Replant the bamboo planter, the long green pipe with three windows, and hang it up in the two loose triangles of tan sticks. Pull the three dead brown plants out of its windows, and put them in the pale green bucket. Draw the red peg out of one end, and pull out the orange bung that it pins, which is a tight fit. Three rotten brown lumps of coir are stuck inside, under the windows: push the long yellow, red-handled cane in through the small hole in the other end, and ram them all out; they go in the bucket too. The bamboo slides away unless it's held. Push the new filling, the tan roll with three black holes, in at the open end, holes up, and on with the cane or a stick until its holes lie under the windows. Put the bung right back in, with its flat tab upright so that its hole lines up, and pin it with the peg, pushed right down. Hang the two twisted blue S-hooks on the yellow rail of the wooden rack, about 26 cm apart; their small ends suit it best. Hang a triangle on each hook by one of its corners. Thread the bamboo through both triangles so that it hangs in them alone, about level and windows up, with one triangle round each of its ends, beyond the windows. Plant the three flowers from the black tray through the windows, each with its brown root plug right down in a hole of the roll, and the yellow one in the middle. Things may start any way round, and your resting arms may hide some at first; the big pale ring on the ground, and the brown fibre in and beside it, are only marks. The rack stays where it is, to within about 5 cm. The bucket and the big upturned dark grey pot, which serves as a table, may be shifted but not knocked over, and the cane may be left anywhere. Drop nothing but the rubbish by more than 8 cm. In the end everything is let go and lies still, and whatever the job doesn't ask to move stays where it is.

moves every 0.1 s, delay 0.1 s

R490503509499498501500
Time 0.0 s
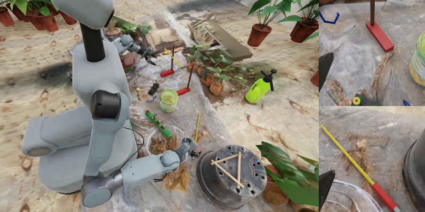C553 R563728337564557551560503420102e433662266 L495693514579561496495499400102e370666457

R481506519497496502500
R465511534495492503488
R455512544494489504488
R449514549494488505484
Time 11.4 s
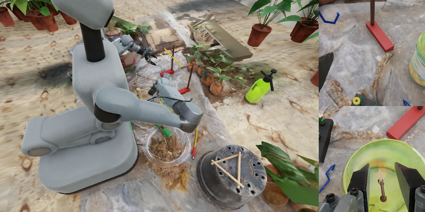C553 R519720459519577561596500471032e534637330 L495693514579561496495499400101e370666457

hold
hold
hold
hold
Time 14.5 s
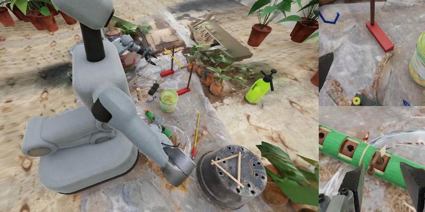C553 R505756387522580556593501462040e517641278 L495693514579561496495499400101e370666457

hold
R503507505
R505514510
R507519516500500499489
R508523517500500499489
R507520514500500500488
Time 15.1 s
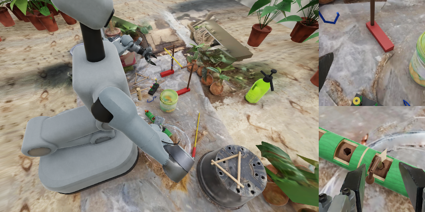C553 R507762391522580556593500463035e517645282 L495693514579561496495499400101e370666457

R506516511499501500494
R504508507500501500471
R501502504500500500473e497504500
R501500500500500500483
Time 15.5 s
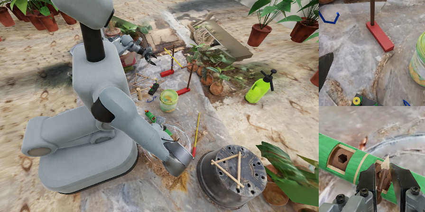C553 R508767394522580556593500462012e517649287 L495693514579561496495499400101e370666457

R500500500500500500493
R500500500500500500493
R500500501500500500493
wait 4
R501488501
R502476502
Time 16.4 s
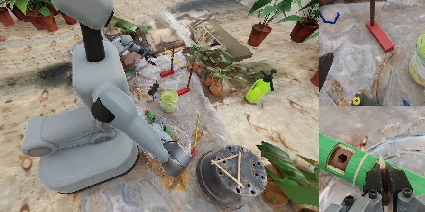C553 R508767394522580555593500462007e517649286 L495693514579561496495499400101e370666457

R505461510
R506452517500499500493
R507450537498495500493
R508454551497493500493e515498525
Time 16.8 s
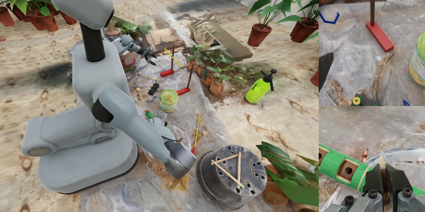C553 R510753398521582553593500464007e520644286 L495693514579561496495499400101e370666457

R510452561498493499493e518500536
R510455557496493500493
R511455559496492499493
R514456557497493499493
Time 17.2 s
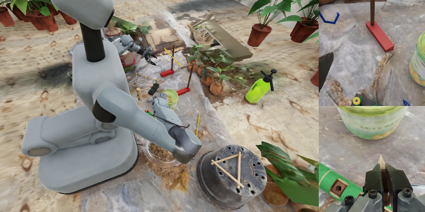C553 R511738417515586550596499473007e527642298 L495693514579561496495499400101e370666457

R514458557497494499493e523473557
R515459557498495499493e521466559
R516473560506501497493
R515489561515508497493
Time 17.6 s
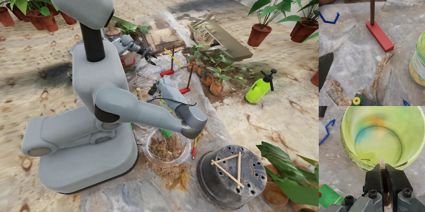C553 R516720443511587548598498481007e535634322 L495693514579561496495499400101e370666457

R506504541513508499493
R502508524510507500493e496508512
R502505511505504500529e500499507
R500503501501500499529
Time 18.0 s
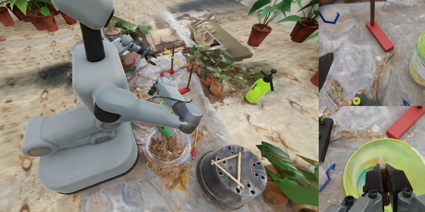C553 R519720459518577561596500471009e533638329 L495693514579561496495499400101e370666457

R501499500500500499524
R500499500500500500507
hold
hold
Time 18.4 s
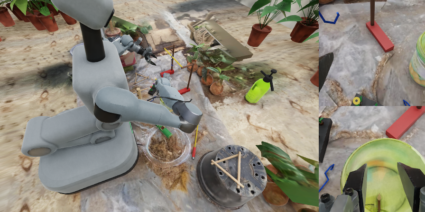C553 R519720459519577561596500470035e533638330 L495693514579561496495499400101e370666457

hold
hold
hold
hold
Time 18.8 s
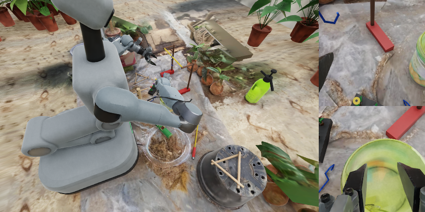C553 R519720459519577561596500471035e533638330 L495693514579561496495499400101e370666457

hold
hold
R497508488498500501508
R495517476495499501508
R491532457491498501520
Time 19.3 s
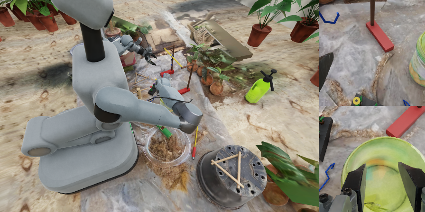C553 R519721457518578560596500471039e533638328 L495693514579561496495499400101e370666457

R488539445489497502516
R486544441491491502522e504489474
R485543443494486502514e505484475
R486545442496479501515
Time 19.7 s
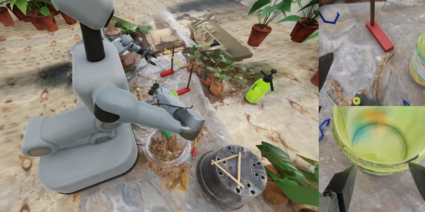C553 R514737436511585552598499481062e534636319 L495693514579561496495499400101e370666457

R485546443498473501509
R487546444501468501508
R489545447503465502505
R492543452504465502500
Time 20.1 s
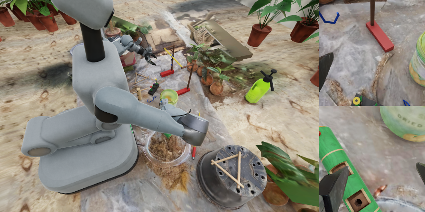C553 R505753415485583553597502525075e536630312 L495693514579561496495499400101e370666457

R495540458505466501500e497512506
R498529472504476500500e495515505
R501521481502486500500
R500509493501493500500
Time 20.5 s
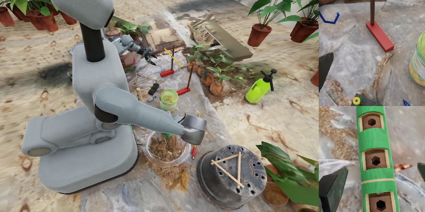C553 R501766401461579548578500563077e535632313 L495693514579561496495499400101e370666457

R501505497
R499502499
R499501499
R499501499
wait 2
R495509504
R491517508
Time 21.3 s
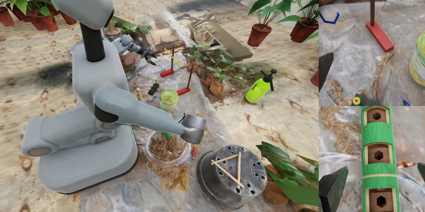C553 R501768400460579546575500566077e535634315 L495693514579561496495499400101e370666457

R487524512500501500494
R488527515500501500494
R489523513500500500490
R494518511500501500493
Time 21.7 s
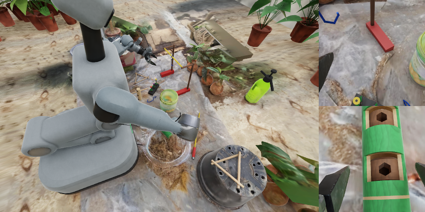C553 R495777405459579546575500566072e532641321 L495693514579561496495499400101e370666457

R499509505500501500460e494511501
R500503502500500500460e497506496
R503500500500501500460
R502501499500501499460
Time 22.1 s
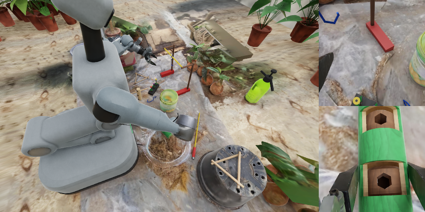C553 R494780407459579546576501566052e529645322 L495693514579561496495499400101e370666457

R502501499500500499460
R502501499500500500460
R502501499
R502501500
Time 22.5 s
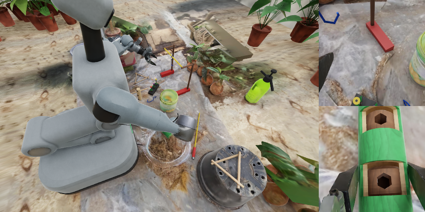C553 R494780407459579546576500565052e529645322 L495693514579561496495499400101e370666457

R502501500
R502501500
R502501499
R502501499
R502501500
R502501500
R503495494500503499490 L498508488500500500493
R504489489500505499490 L496517476500500500493
R505490477500510500490 L494531456500500500481
R504494472501514501490 L492538445500500500484
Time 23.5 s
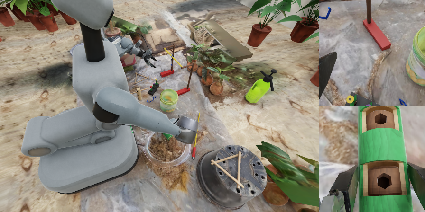C553 R496779404464580548580500561052e530644316 L494698508579561497496500400094e368668450

R502498466500515501490 L491541437499501500476e479499448
R501498467500515501490 L492539439500502500484e480494453
R501497469501514501490e487500457 L492541438499506500479
R502499468501514501490e484501458 L492541438498509500486
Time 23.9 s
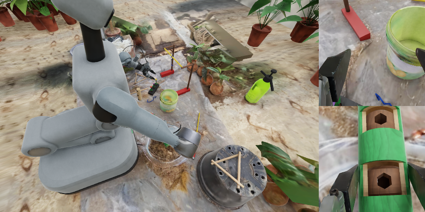C553 R499778390475580555591499542052e528642302 L491714484579561495494500400067e361668432

R501504482501509501490 L491544440499515500484
R498508496501504501490 L492546440498521500490e491490515
R501504504 L492548442498528500491e501496537
R502501502 L492548444498533499495
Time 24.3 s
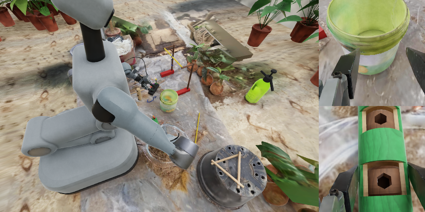C553 R499780383480579558595500532052e524643293 L488731459577559474468500405049e358665431

L493547449498537499500
L494546452498540500500
L496542458499539499500
L497539460499537499500
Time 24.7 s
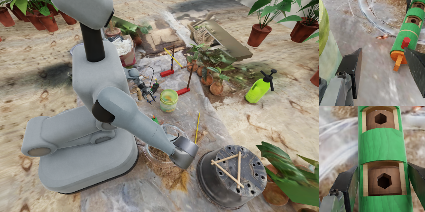C553 R499780383480579558595500532052e524643293 L486748437552556436423499437045e370670450

L498529472499527500500
L500519484499516500500e534503525
L499510493500507500500e515497518
L497505499
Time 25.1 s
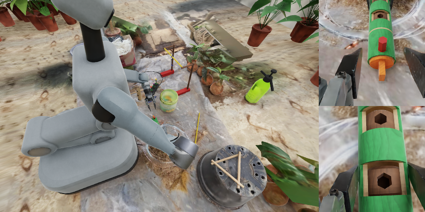C553 R499780383480579558595500532052e524643293 L485758426529554421406500466045e388674460

hold
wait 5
L502509493500500500494
L504518486500500500494
L507523477499500500488
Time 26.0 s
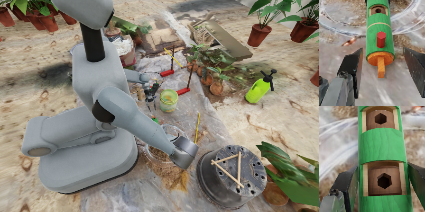C553 R499780383480579558595500532052e524643293 L485761425527555421405500467042e390675461

L508524475499500500491e515508494
L507519477499500500489e512506496
L504514480499500501493
L504506488499500500470
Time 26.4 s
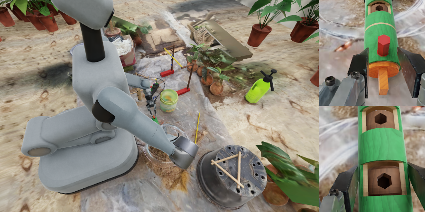C553 R499780383480579558595500532052e524643293 L488770416527555421405500467029e394678458

L502501495499500500473
L501500499500500500484
L500500499500500500488
L500500499500500500488
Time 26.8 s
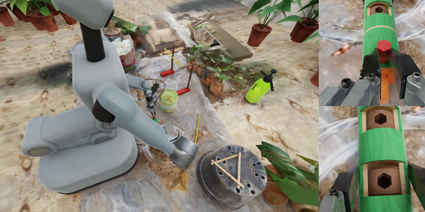C553 R499780383480579558595500532052e524643293 L488770414527554421405500467013e395678457

L500500499500500500488
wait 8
L500491499
L500482500
L501472500
L501468500
L504475504508508494490
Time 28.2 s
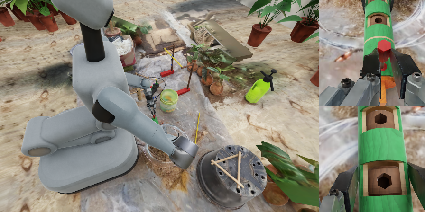C553 R499780383480579558595500532052e524643293 L488763414527555421406499467013e392677459

L507483507517515489490
L513494509523521485490e509491521
L514504509526525483490e514494519
L514508509528526483490
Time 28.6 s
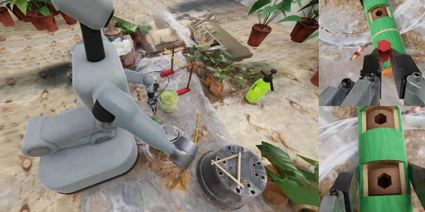C553 R499780383480579558595500532052e524643293 L491761418520572433402520493012e392674464

L514509508528526483490
L514508507527526483490
L513508507527526484490
L512509506527526484490
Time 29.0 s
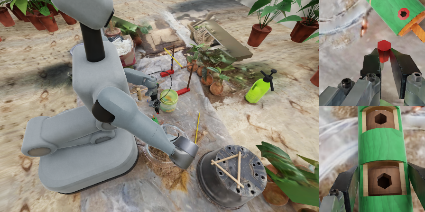C553 R499780383480579558595500532052e524643293 L497766424520590462416536540012e396673468

L512509506527526484490
L510511507527526484490
L510511507527526484490
L508513508527525486490
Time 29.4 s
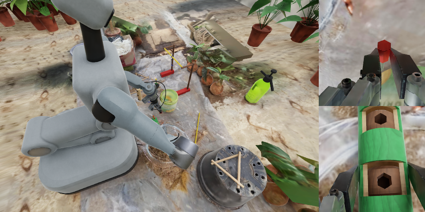C553 R499780383480579558595500532052e524643293 L503771429535593492448527581012e398672470

L508514507526524486490
L505521507520518490490
L499529506513512494490
L500527504507505497490
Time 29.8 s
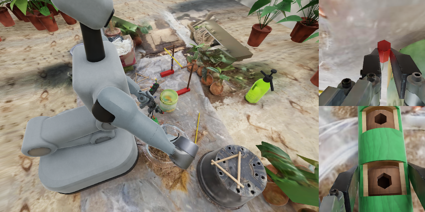C553 R499780383480579558595500532052e524643293 L507777431552585508478504598012e401672471

L497525503
L500513502500500501518
L499505504500500501518
L500501502500500500515
